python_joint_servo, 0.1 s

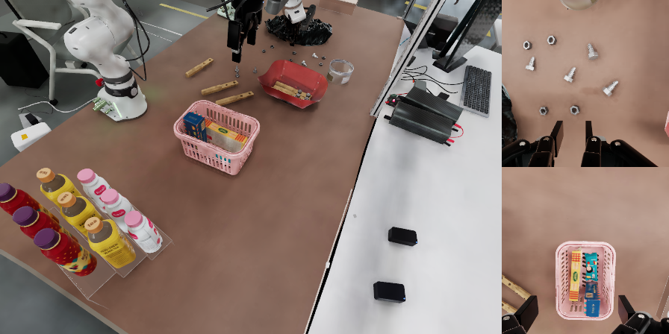R joints -1 1 -1 -90 0 90 -5, 557 -542 461, -1 0 -100, 6 -100 0, 91. L joints -35 27 -11 -100 26 115 -58, 492 154 151, 11 33 -94, -1 -94 -33, 30. Camera 847 -1137 852, -22 55 -80, 89 45 6
right.servo_j([-0.022, 0.019, -0.024, -1.563, 0.005, 1.565, -0.084])
right.gripper.move(0.091)
left.servo_j([-0.613, 0.470, -0.200, -1.751, 0.453, 2.004, -1.008])
left.gripper.move(0.030)

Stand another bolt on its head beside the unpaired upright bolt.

left.servo_j([-0.432, 0.645, -0.247, -1.537, 0.271, 1.902, -0.455])
